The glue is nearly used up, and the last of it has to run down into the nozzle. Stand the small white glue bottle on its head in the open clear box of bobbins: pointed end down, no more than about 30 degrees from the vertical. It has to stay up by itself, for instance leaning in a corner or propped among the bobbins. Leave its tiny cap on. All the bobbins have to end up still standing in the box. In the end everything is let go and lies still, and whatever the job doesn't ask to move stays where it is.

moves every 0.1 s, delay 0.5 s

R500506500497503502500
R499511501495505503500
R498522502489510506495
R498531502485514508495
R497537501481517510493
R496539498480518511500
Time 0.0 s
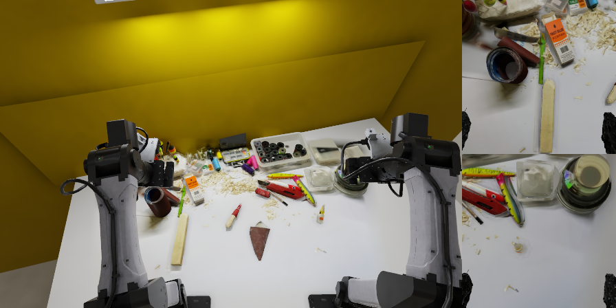C549 R590641351498588547600502500094 L443639351499587549600501501094

R495538495479519511494
R494538493479519511500
R493538492478519511494
R492538492478519511500
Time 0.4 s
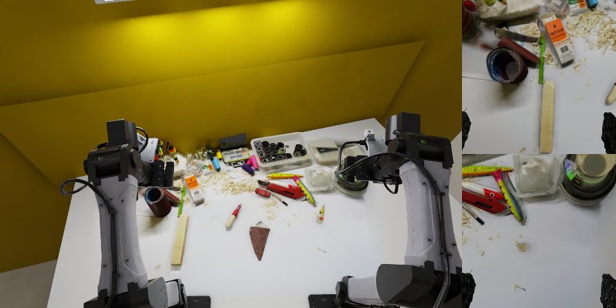C549 R590647353497591541599507491089 L443639351499587549600501501094

R492537492478519512494
R490537491478519513500
R489536491477519514494
R489536490477520514500
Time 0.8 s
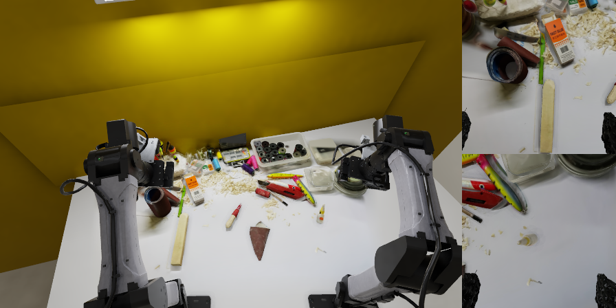C549 R590658355493597525595514472082 L443639351499587549600501501094

R489535490477520514494
R490534489477521514500
R490533489476521515494
R490533489476521515500
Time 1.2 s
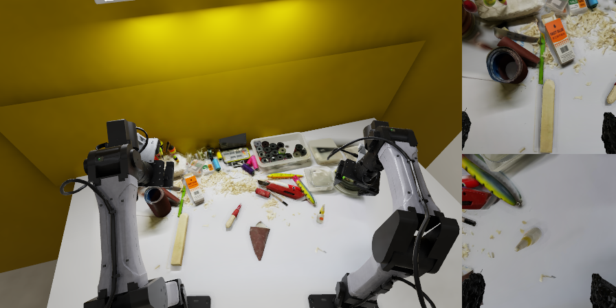C549 R589669357488599510587515454075 L443639351499587549600501501094

R490530488477520514494
R490525488479518513500
R490519488481515512500
R491511488485511510500
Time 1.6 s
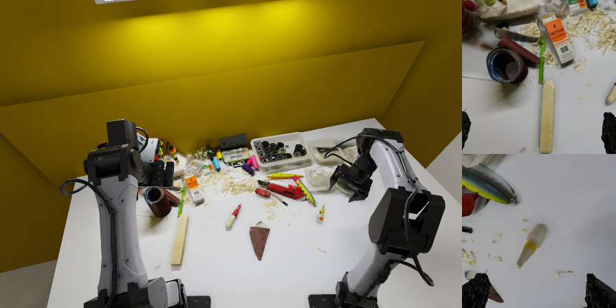C549 R588680358478598495576514437068 L443639351499587549600501501094

R491508488486510509500
R492506489487509508500
R492507489487509508500
R493507489487508508500
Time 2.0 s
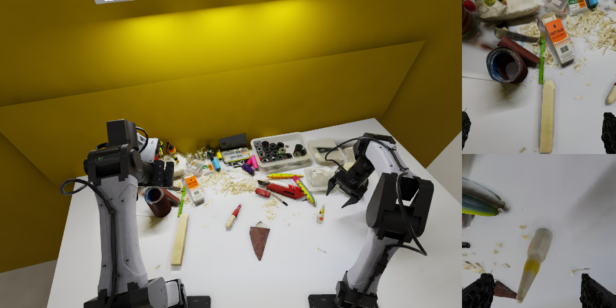C549 R587691359467593484563509423062 L443639351499587549600501501094

R493506489488508508500
R493505490488508508500
R493504490488508507500
R494502490489506506500
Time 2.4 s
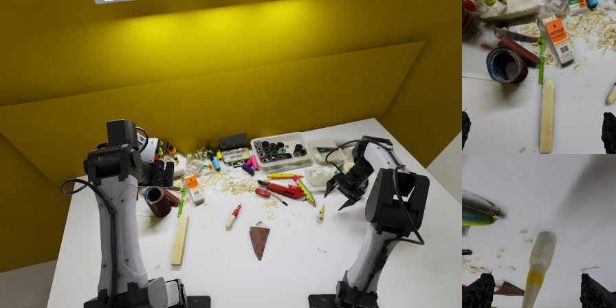C549 R586695359462590480557507418062 L443639351499587549600501501094

R494499490491505506500
R495496490493504505500
R495495490493504505500
R495496490493503505500
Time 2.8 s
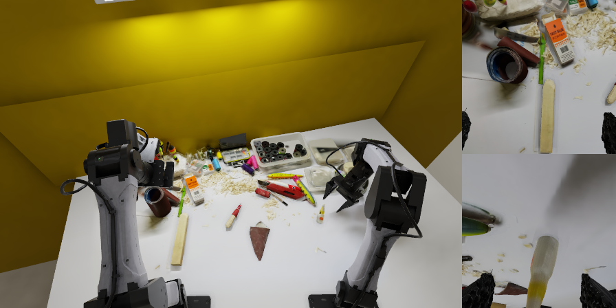C549 R585698359458588478553504415062 L443639351499587549600501501094

R495496490493503505500
R495496490493503504500
R496496490493503504500
R496496490493503504500
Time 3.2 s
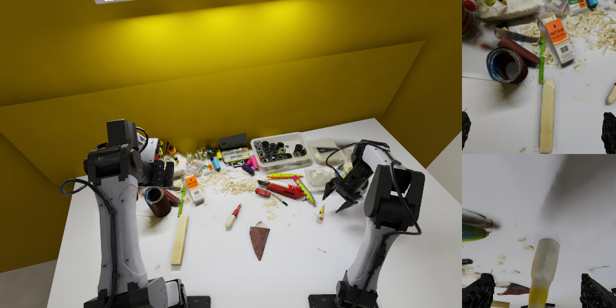C549 R585699359456587477551503414062 L443639351499587549600501501094

R496496490493503504500
R496496490493503504500
R496496490493503504500
R496496490493502504500
R495496490493502504500
R496496492495501503500
R496495494496501502500
R497496494496500502500
R497496494497500502500
R497496495497500502500
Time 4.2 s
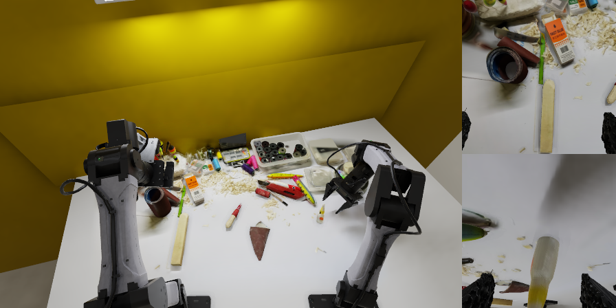C549 R585699358454586476549502413062 L443639351499587549600501501094

R498496495497500502500
R498496495497500502500
R498496495497500501500
R498496495497500501500
R498496495497500501500
R498496495497500501500
R491504490497500502500
R487511488497500502500
R484517486497500502500
R486516492
R487514499504499499500
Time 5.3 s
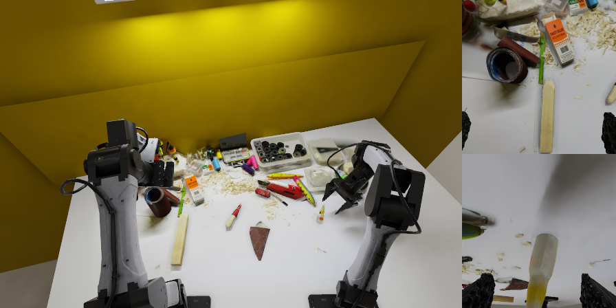C549 R585699357453585475548501412062 L443639351499587549600501501094

R488511503506498499500
R490509503506498499500
R491507504506499499500
R492507503506499499500
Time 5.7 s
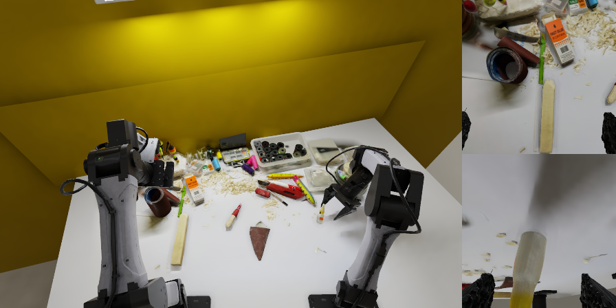C549 R582702352450581470547495412062 L443639351499587549600501501094

R491507503506499499500
R491506503506498499500
R493503504506498499500
R494501505506498499495
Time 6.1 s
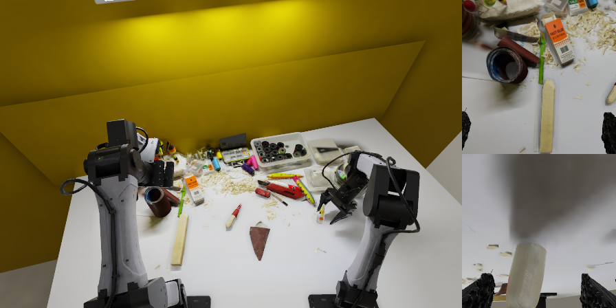C549 R580706351450581469547495412062 L443639351499587549600501501094

R495499505506499499495
R495499504505499499490
R495498503505499499490
R496498503505498499490
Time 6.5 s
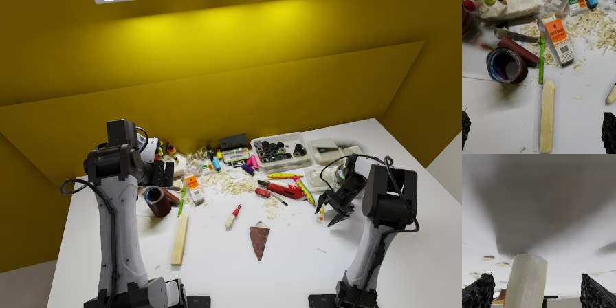C549 R578708350450581469547495412062 L443639351499587549600501501094

R496498503505498499490
R496498503505498499490
R496498503505498499490
R496498503505498499490
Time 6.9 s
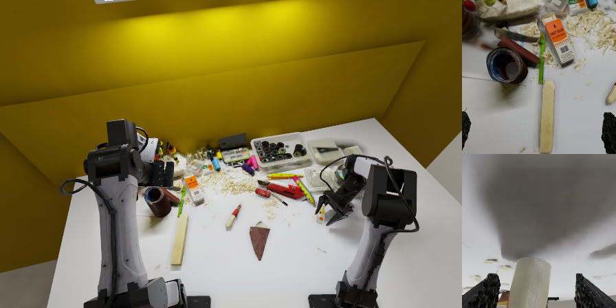C549 R578709351450581470546496412052 L443639351499587549600501501094

R496498503505498499490
R496497503505498499490
R498496503504499499490
R499497503503499499490
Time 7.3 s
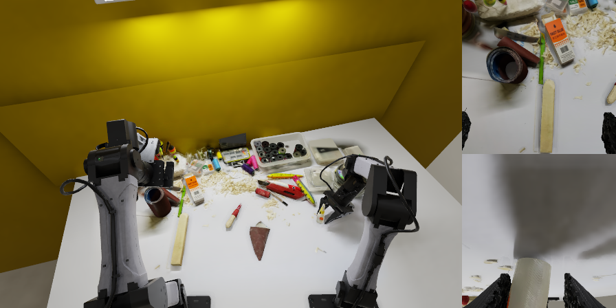C549 R578709351450581470546495411038 L443639351499587549600501501094

R500498502502500500495
R500498501502500500495
R500498501501500500495
R500497500501500500505
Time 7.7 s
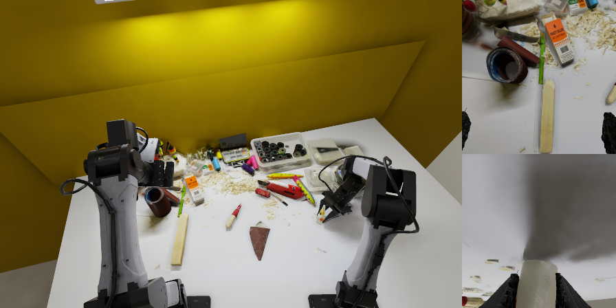C549 R577709351451582471548497412027 L443639351499587549600501501094

R500497501
R500497501
R500497501
R500497501
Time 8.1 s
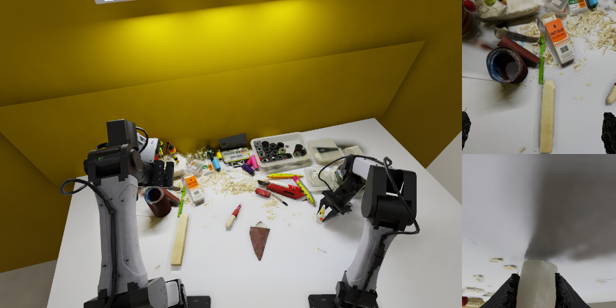C549 R577709351451582472548498412026 L443639351499587549600501501094

R500497501
R500497501
R500498501
R500498500
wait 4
R500497500502499497500
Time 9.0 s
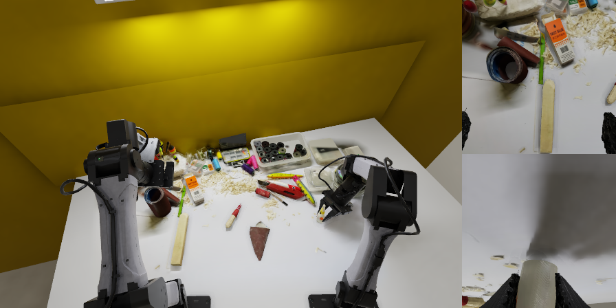C549 R577709351451583472548499412026 L443639351499587549600501501094

R500494500505499494500
R500489500509498488500
R502488500512497482500
R506492502514497478500
R509498504515498476500
R512505506515499475500
R513508508516499474500
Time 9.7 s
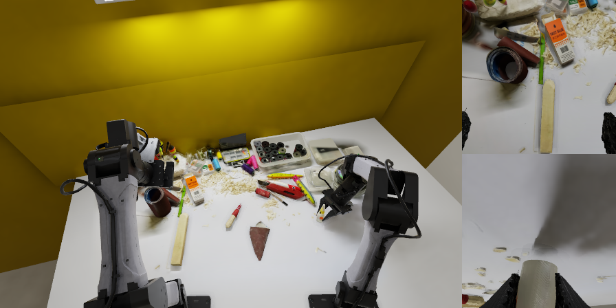C549 R576707351453584475548501412026 L443639351499587549600501501094

R514509511517499474500
R515507514519499473500
R516505516520500473500
R516504517521500473500
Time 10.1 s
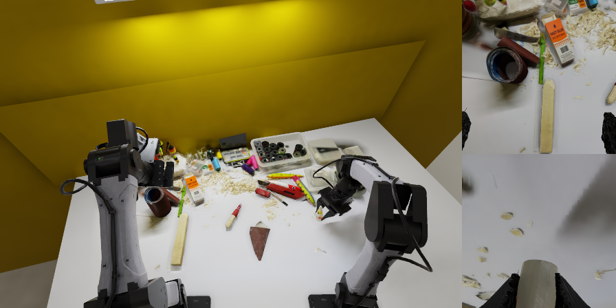C549 R574702349468594486553505415026 L443639351499587549600501501094

R516502519521500473500
R516501520522501473500
R516499521523501473500
R516498521524501473500
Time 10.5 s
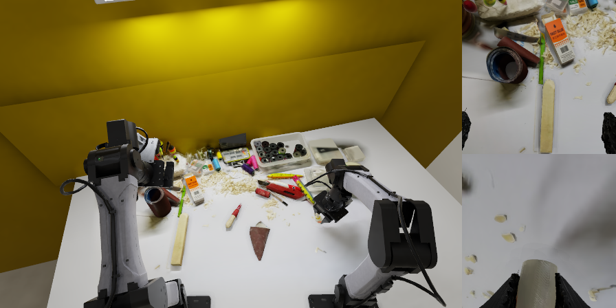C549 R574703347488599498558506418026 L443639351499587549600501501094

R516495522525501473500
R516493523526502473500
R515491523526502473500
R515489523527502474500
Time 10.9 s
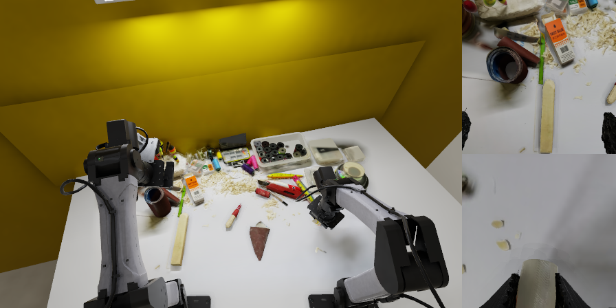C549 R574705346509599513563505422026 L443639351499587549600501501094

R514487523528502474500
R513485522529502474500
R511483522529502474500
R510482522530502475500
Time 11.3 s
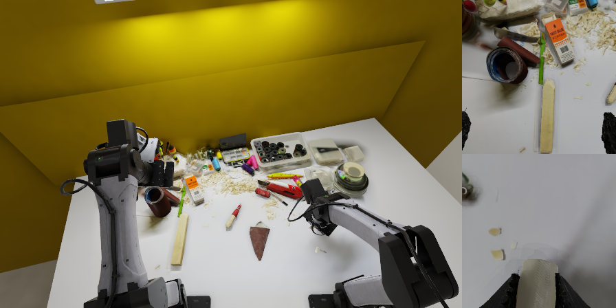C549 R575708346528592529568503427026 L443639351499587549600501501094

R510485520528503476500
R510487517526503477500
R509490515523503481500
R507491514520503486500
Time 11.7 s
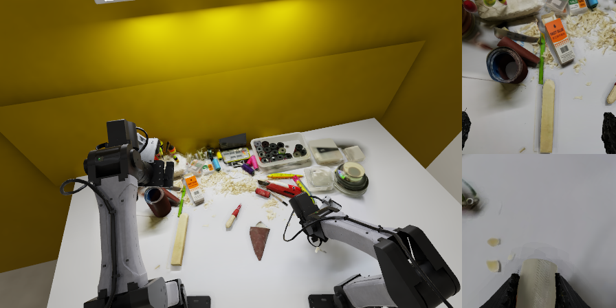C549 R577709346544578545572500431026 L443639351499587549600501501094

R506491513516504489500
R504492512513503491500
R504495510511503492500
R504498507509503493500
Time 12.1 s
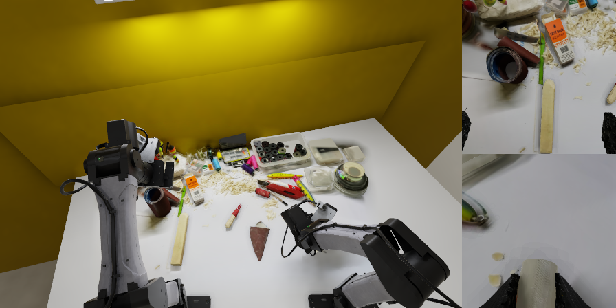C549 R578709348555559559574497433026 L443639351499587549600501501094

R505500506508502493500
R505498505507502493500
R504497504506502494500
R504497503504502494500
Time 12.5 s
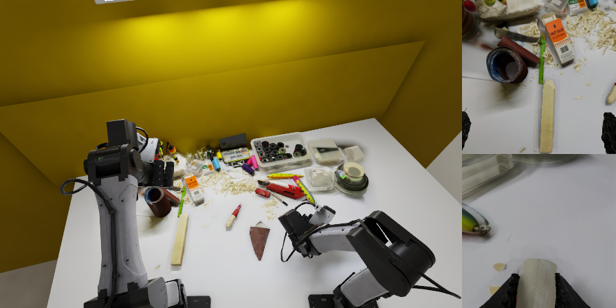C549 R578710350558550564574500433026 L443639351499587549600501501094

R504498502503502494500
R504498502503502494500
R504498502503502494500
R504498502503502494500
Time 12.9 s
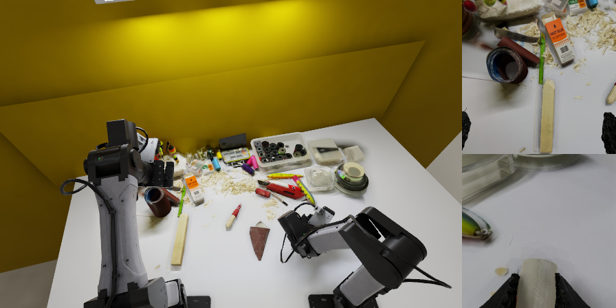C549 R578711351559547565573502432026 L443639351499587549600501501094

R504498502503502494500
R503498502502501496500
R503498501501501497500
R502498501
R502499501
R502498501
